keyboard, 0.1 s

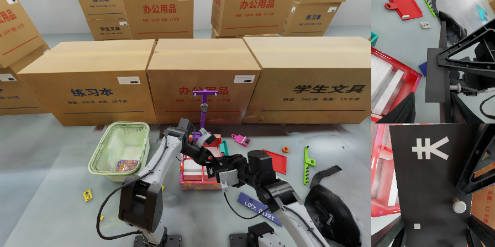R 161 608 320, -42 61 67, -18 -78 60, 66. L 105 595 337, 84 52 -14, 27 -63 -73, 39. Camera 822, -2 73 68, 100 2 0

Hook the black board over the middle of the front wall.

R> x11 L> d2 f2 s1 x1
